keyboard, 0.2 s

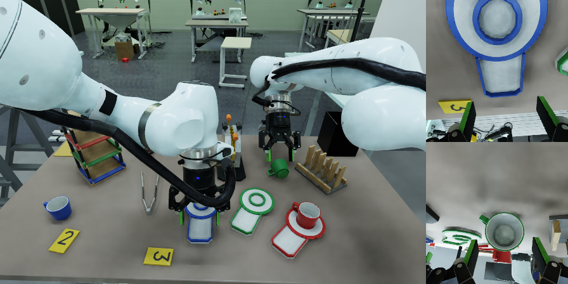R 233 515 642, 1 78 -63, 98 10 15, 79. L -29 512 389, 0 97 -25, 100 -1 -1, 85. Camera 563, 0 57 83, 100 -1 0

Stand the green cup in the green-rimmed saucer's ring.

R> f12 s5 x4 L> a1 r12 w1
